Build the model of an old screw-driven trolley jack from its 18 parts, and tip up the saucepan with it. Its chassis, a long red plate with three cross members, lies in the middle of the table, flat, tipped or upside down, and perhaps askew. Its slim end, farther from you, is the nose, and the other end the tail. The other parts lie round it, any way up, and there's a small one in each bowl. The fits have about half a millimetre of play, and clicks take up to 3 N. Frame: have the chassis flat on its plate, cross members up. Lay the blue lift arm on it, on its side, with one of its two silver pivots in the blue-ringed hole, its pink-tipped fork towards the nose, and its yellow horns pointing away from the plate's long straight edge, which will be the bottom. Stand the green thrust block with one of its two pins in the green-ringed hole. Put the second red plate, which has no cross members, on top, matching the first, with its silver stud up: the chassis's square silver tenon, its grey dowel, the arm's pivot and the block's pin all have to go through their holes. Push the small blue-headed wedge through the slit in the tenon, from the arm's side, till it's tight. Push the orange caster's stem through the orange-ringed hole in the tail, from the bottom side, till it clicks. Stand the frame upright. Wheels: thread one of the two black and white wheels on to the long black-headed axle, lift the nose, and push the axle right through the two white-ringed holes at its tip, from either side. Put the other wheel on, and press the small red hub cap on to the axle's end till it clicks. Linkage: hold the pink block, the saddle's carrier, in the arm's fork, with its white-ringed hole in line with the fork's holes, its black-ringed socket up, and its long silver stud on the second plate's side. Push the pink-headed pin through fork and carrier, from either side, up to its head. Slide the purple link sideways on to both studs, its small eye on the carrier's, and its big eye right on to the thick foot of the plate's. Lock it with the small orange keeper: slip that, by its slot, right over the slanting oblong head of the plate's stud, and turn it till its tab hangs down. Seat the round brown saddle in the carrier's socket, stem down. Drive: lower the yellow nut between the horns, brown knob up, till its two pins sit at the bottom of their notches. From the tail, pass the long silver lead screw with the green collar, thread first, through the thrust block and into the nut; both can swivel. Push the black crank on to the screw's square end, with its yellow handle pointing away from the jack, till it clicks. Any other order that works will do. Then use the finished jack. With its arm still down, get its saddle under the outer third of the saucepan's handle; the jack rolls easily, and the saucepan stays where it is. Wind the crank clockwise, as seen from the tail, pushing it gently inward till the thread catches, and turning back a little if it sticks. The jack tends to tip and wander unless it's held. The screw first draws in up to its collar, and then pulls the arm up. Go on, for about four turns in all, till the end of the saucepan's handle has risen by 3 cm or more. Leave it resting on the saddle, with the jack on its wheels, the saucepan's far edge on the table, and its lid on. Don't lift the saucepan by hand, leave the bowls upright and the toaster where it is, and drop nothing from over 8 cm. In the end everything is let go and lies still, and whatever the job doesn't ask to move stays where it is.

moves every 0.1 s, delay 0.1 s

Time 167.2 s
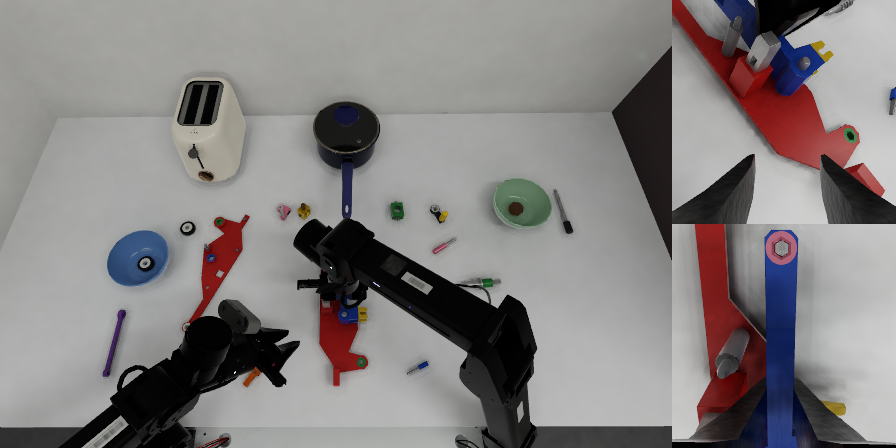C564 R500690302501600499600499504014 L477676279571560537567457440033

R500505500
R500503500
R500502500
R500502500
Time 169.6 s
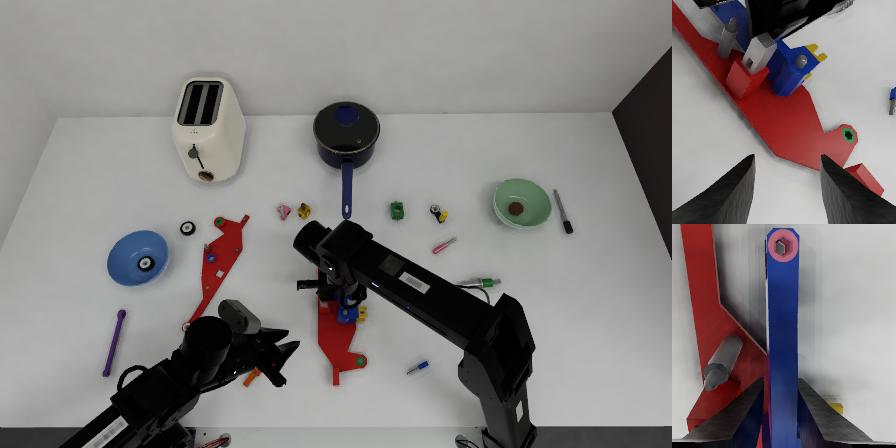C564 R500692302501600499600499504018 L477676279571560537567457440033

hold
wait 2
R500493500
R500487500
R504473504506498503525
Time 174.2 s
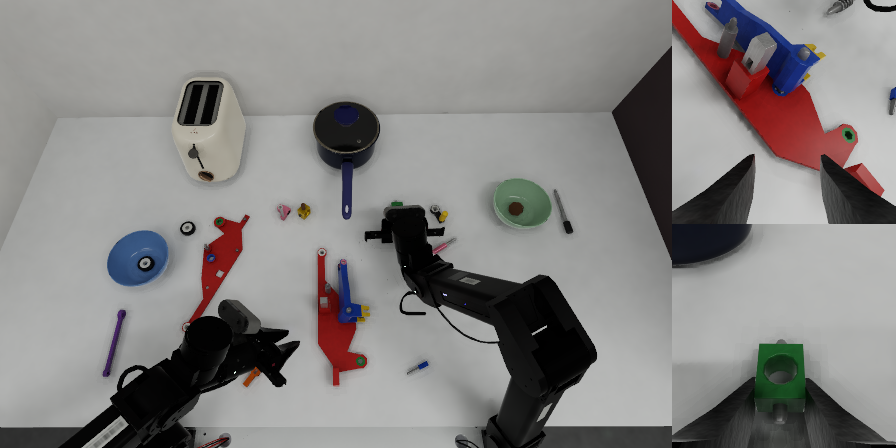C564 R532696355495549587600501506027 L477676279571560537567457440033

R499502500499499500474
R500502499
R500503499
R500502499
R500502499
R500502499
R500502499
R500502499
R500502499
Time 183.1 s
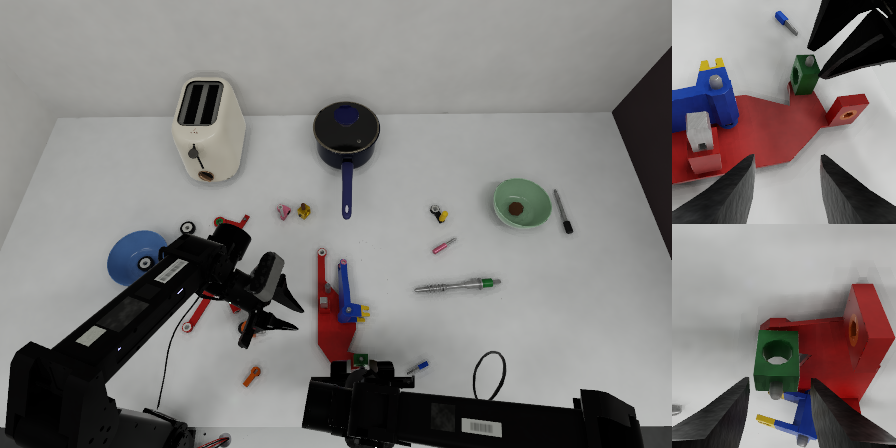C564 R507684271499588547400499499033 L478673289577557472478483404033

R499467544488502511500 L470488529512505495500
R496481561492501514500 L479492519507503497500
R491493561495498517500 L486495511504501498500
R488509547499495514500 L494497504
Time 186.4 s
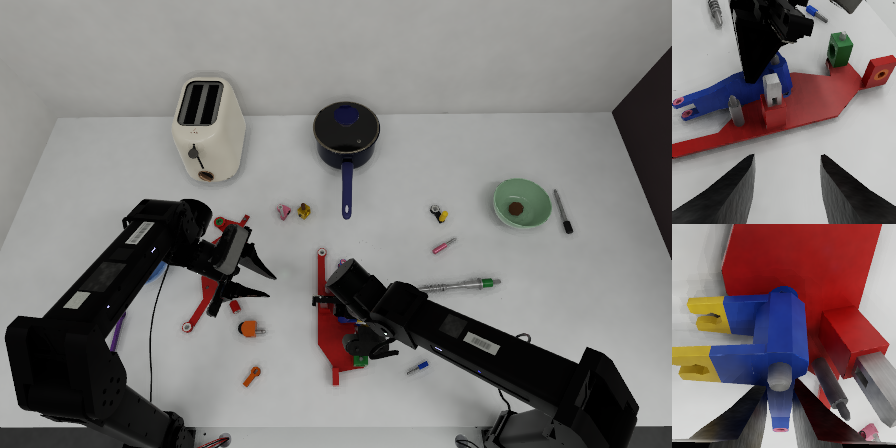C564 R501690303473589536404472498014 L467669300580555477474498403033

R500499500500501500487
R500500500500500500487
R501500501
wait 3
R500493500
R500486500
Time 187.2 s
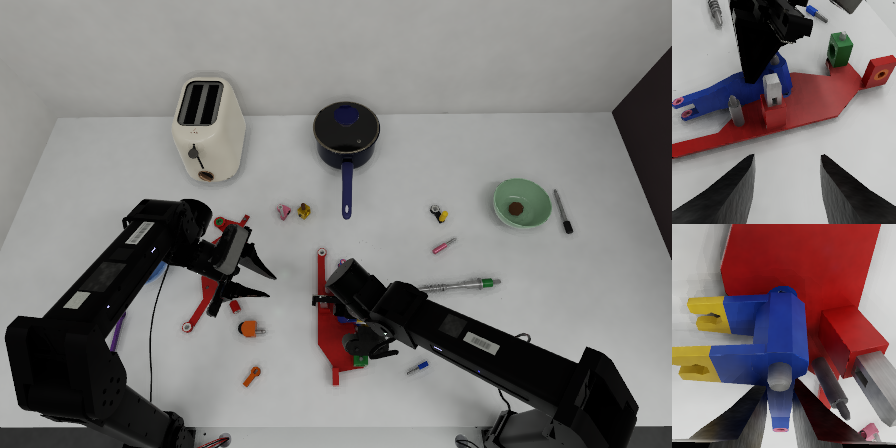C564 R501690303474590535404472499014 L467669300580555477474498403033

R496473498505496492490
R493462496511492484490
R492473495514490480490
R497490495514490478490
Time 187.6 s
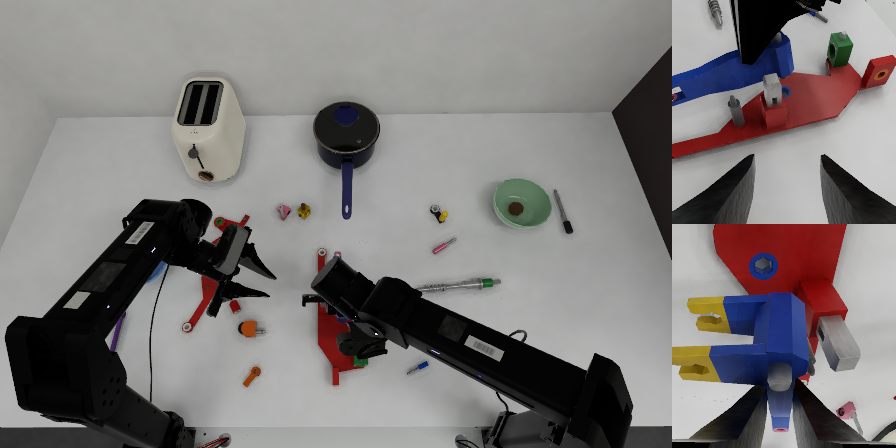C564 R497678303482588543402486488014 L467669300580555477474498403033

R501510498509495485490
R502519501505498494490
R501519503
R500513504
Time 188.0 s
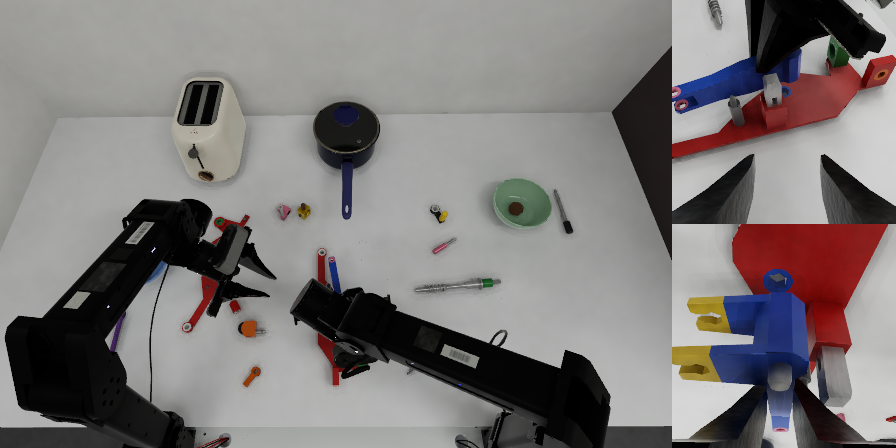C564 R497684301491587548402500482014 L467669300580555477474498403033

R499504503
R500501502
R500499502
R501499502
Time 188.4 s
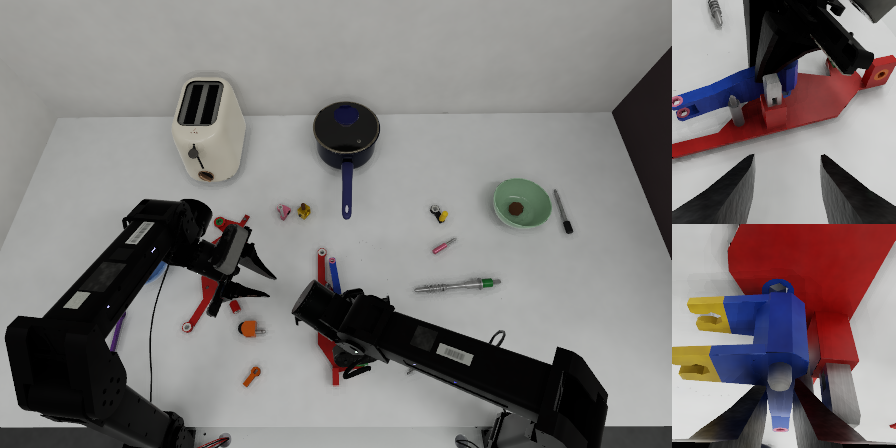C564 R497685302491587549402499483014 L467669300580555477474498403033

R501499502
R501500502
hold
hold
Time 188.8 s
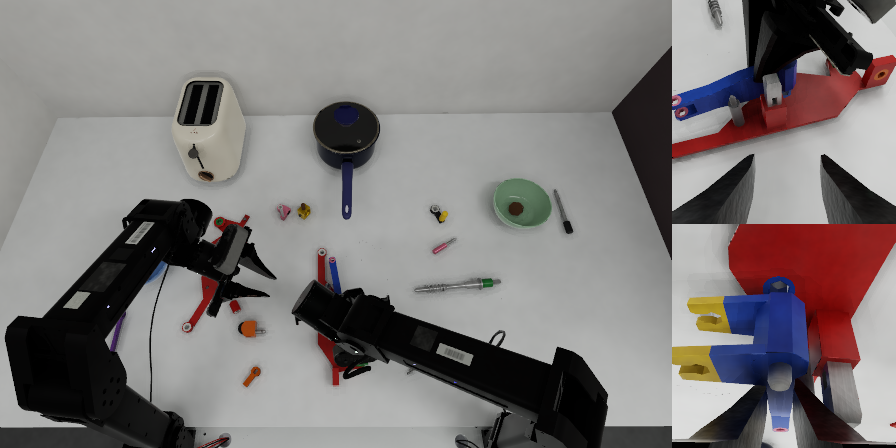C564 R497685302491586550402500483014 L467669300580555477474498403033

hold
hold
R500502500
R500503500
R500504500
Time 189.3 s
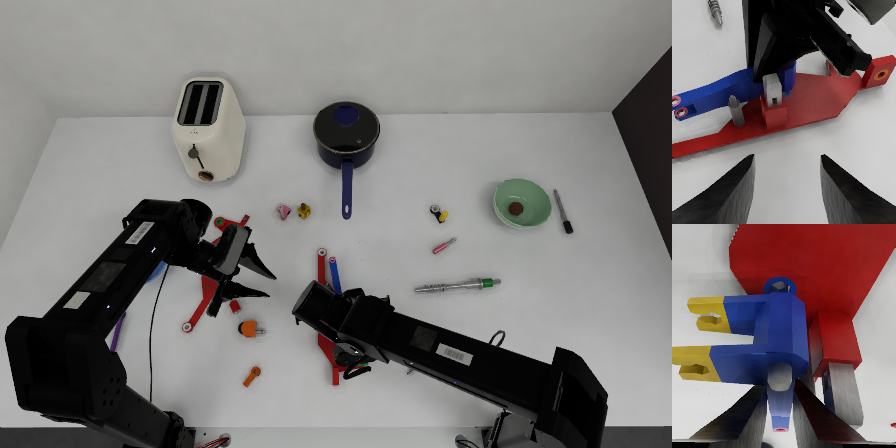C564 R497686302491586550402500483014 L467669300580555477474498403033

R500505500
R500504500
R500503500
R500503500
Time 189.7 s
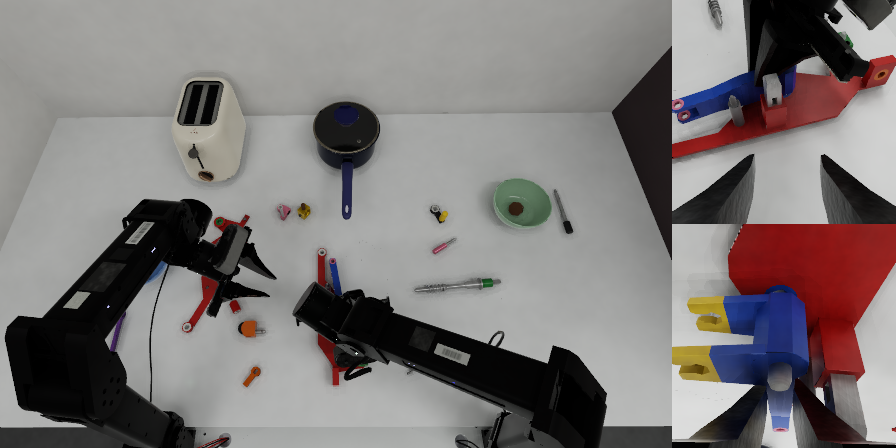C564 R497687302491586550402500482014 L467669300580555477474498403033

R500504500
R499505500
R499505500
R500505500
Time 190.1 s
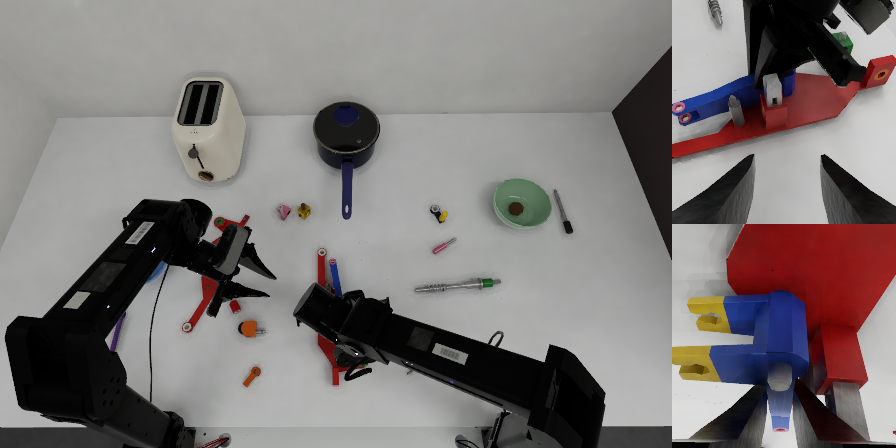C564 R498689302491586550402500483014 L467669300580555477474498403033

R500504500
R499502500
hold
hold
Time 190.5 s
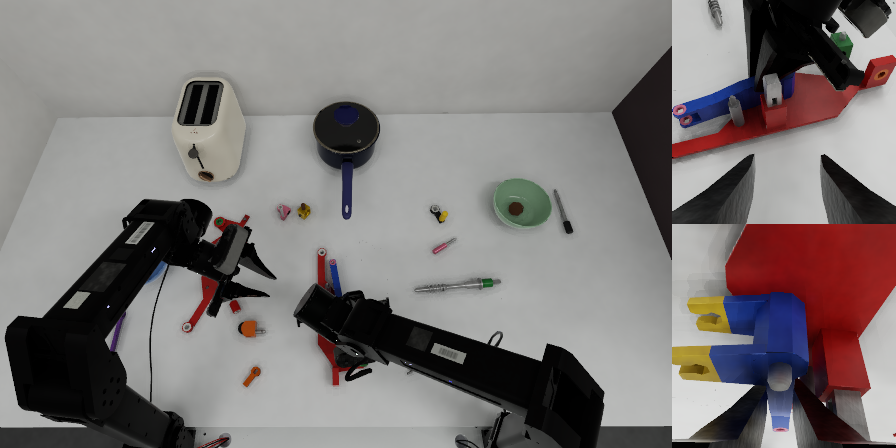C564 R498689302491586550402500482014 L467669300580555477474498403033

hold
hold
hold
R500501499500499499514
R500501499500499500505
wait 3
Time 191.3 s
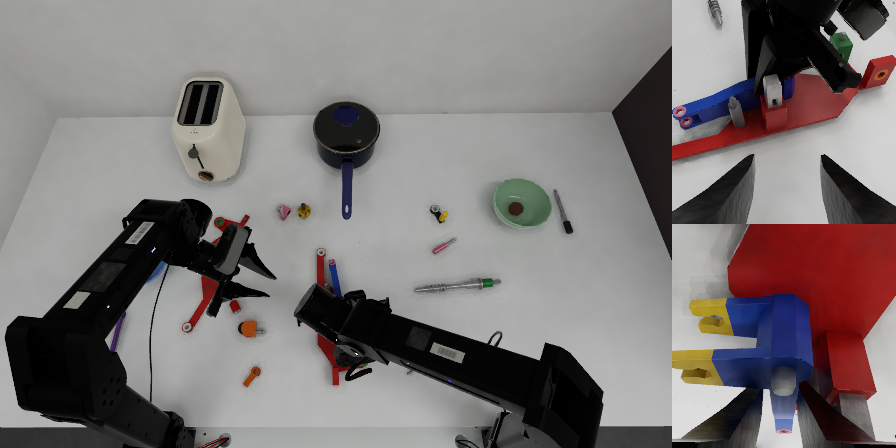C564 R498690302491586551402500482019 L467669300580555477474498403033

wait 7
R501494496 L495502504497497503500
R501488493 L490504507494493506500
R503475485496502501500 L478507513487485513500
R505464480492505503500 L470508518481478519500
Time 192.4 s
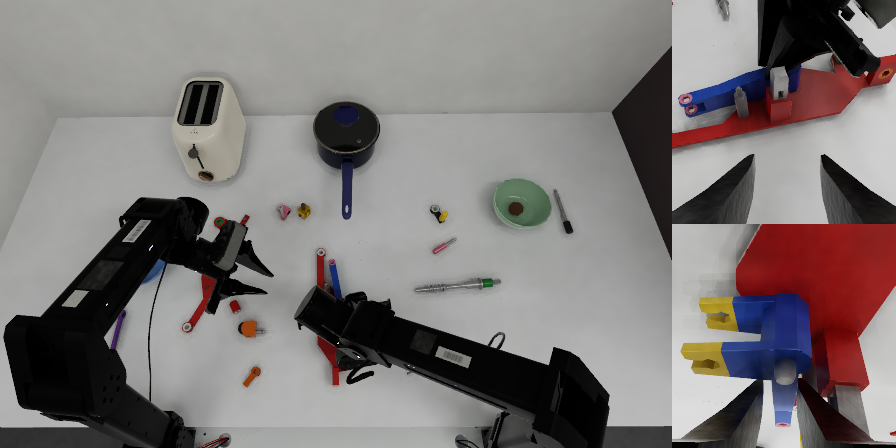C564 R498687300491586550402500482019 L465669302579558480480492402033

R513466483479515508500 L466508520476472523500
R520474488468524511500 L466508518473469525500
R525482493463532512500 L468508517474467526500
R523486493462534512500 L468507517475465526500
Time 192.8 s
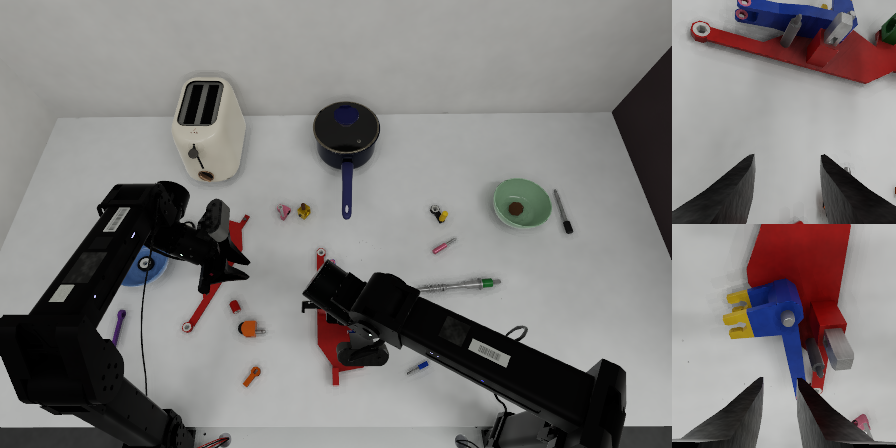C564 R504672297487596523402485511019 L451672311564575487526462411033

R522490494463536512500 L469507517478463525500
R521489495464537513500 L469507516479462525500
R520489497465538513500 L470508516482460525500
R519488498466538513500 L471508515485459525500
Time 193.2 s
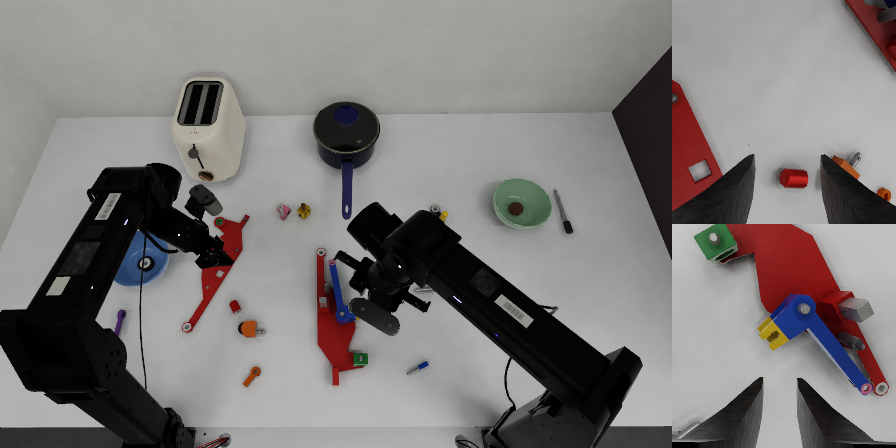C564 R513668297473596489422485561019 L441674317544589490573458446033

R518488500467538514500 L472509516489458524500
R517486502467539515500 L473510517492457524500
R518485503468539517500 L475513517496457523500
R519484503468539518500 L476516517499457522500
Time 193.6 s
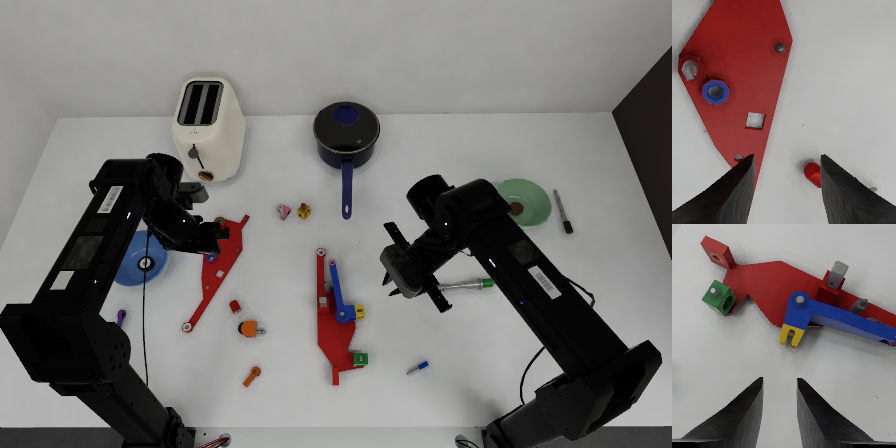C564 R522664299447581474464507593019 L432677322520598494598480497033

R520481505470538519500 L482521514501464519500
R521480507471538520500 L486526510503470516500
R520480507476533519500 L491523507503482510500
R519480506480529517500 L494518507503492505500
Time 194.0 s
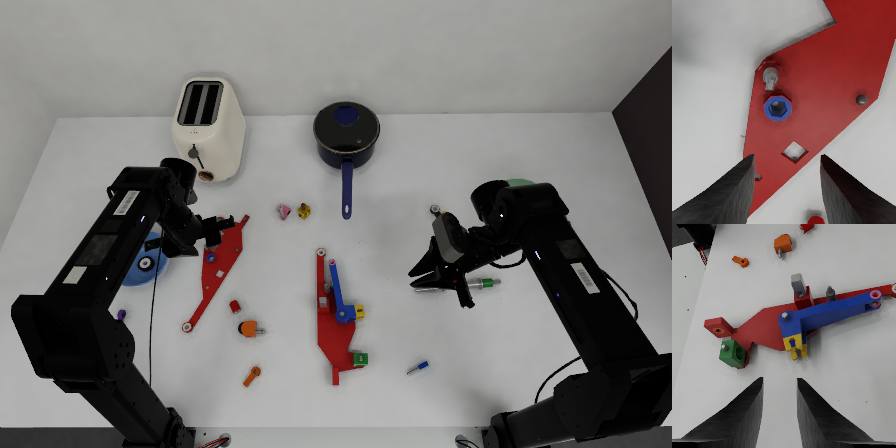C564 R532658302420557483506537593019 L427685324503600497595498532033

R514483504486520513500 L496510506503498503500
R509486503491513509500 L496505504502499503500
R504492502495507505500 L495501504501499503500
R500495500498503503500 L496501503501499503500
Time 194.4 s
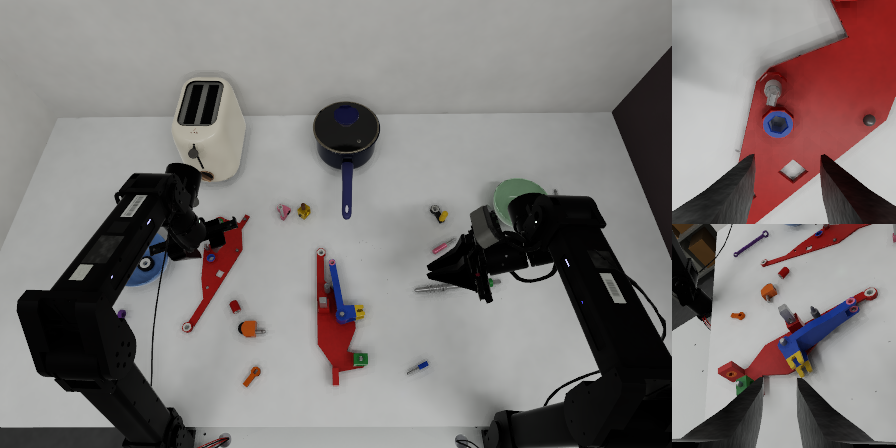C564 R536654303411546493519550584019 L427687325503600498594497534033

R499497500 L496501503501500503500
R499497500 L495501503502500503500
R499498500 L497500502
R499498500 L498500501
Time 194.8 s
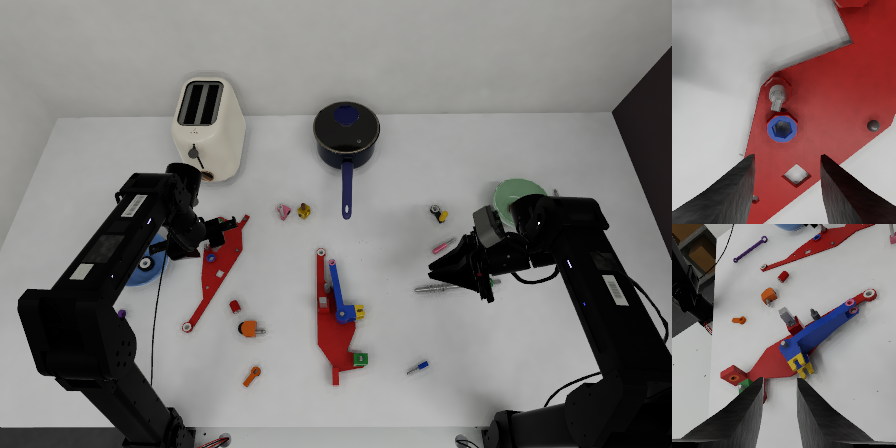C564 R536653303411545493519551584019 L427688325501600499594499534033

R499498500 L499500501
hold
hold
hold
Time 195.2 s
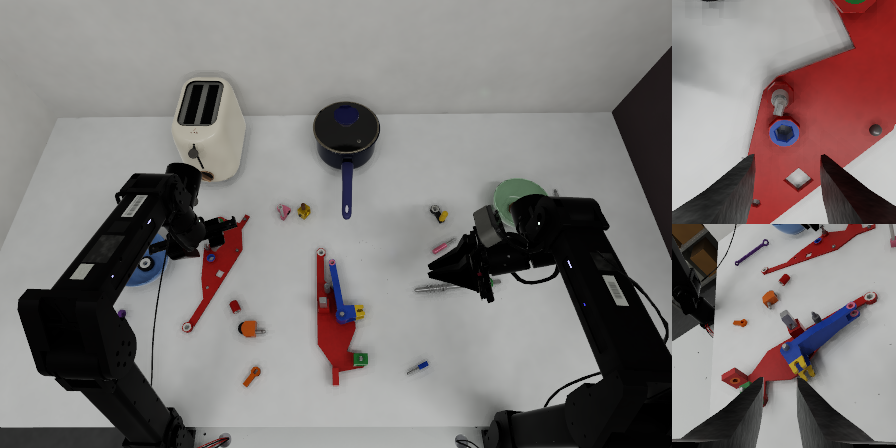C564 R536653303411544493519551584019 L426688326501600500594499534033

hold
L500505500
L500510500
L500512501
L500512502
L500512501
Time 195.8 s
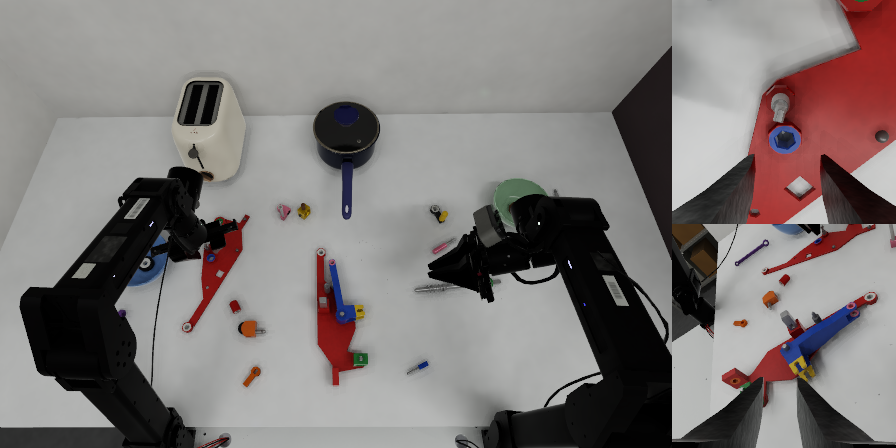C564 R536653303411544493519551584019 L426691326501600500594499534033

L500511500
L500509501
L500509501
L500510500
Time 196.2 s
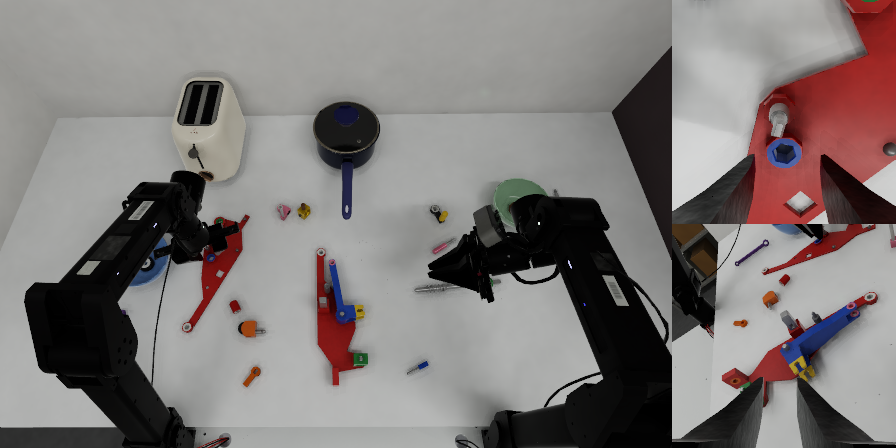C564 R536653303411544493519551584019 L426694326501600500594499534033

L500507500
L500505500
L500504500
L500504500499500500467
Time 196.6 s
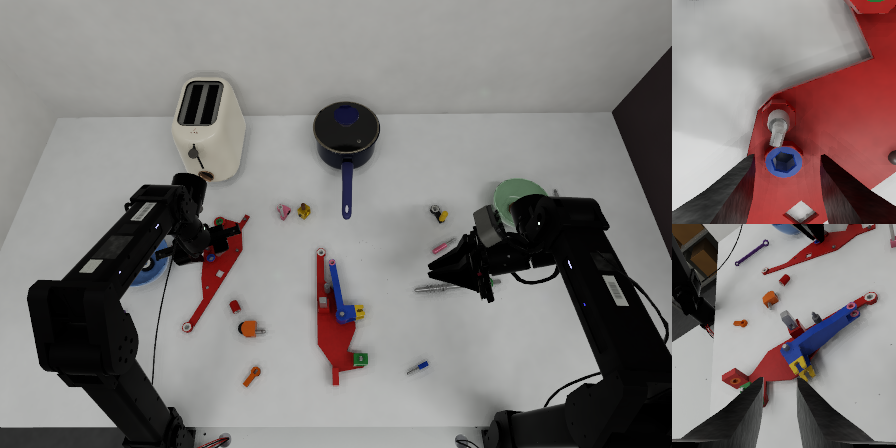C564 R536653303411544493519551584019 L426696326501600501594499534033

L500503500499500500467
L500503500499500500481
L500502500499500500481
L500502500499500500481
L500502500
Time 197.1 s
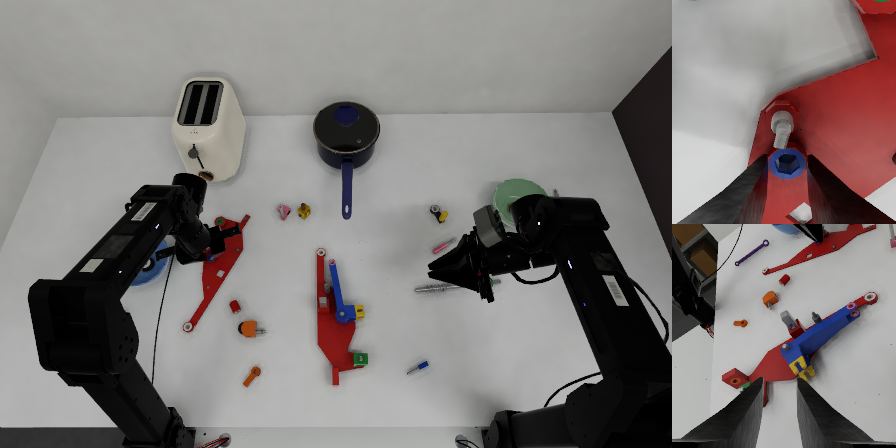C564 R536653303411544493519551584019 L426696326501600500594499534020

L500502499
L500502499
L500502500
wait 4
L500493499
L500485499
L512469494500516500490
L523454489501531500490
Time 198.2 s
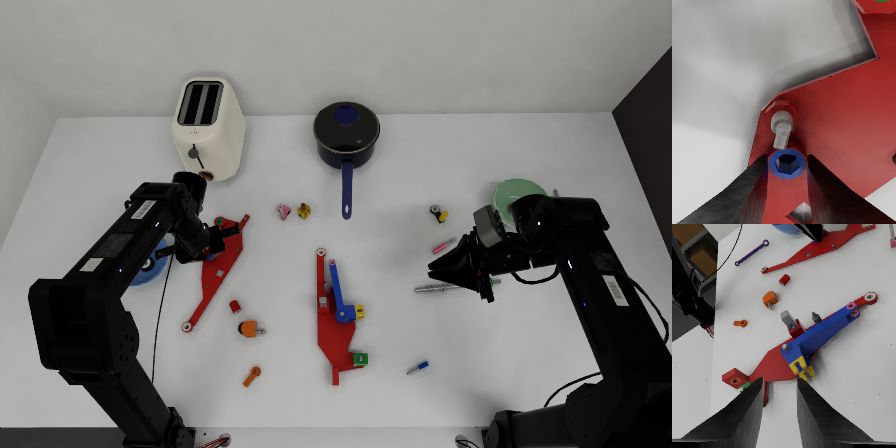C564 R536653303411544493519551584019 L427693325500600498595500530020

L537450482501543500490
L544455477500548500490
L546463474500550500490
L546466474500550499490
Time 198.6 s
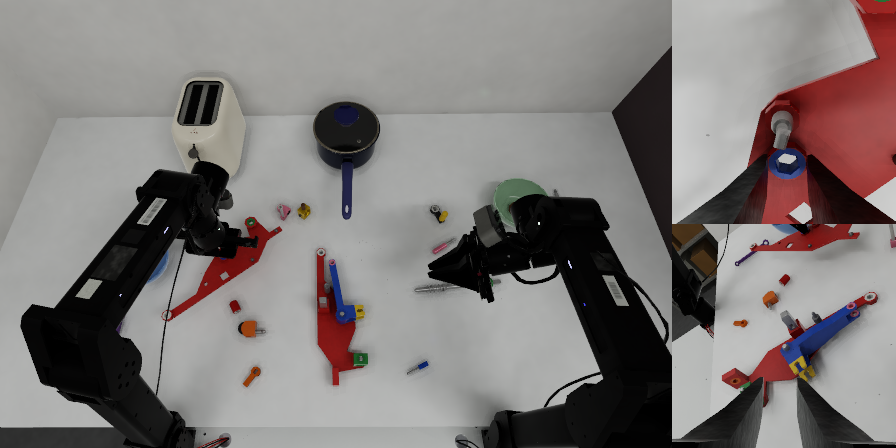C564 R536653303411544493519551584019 L441679320500600499598500479020

L546470476501549499490
L547473475501549499490
L547477475501550499490
L547479475501550499490
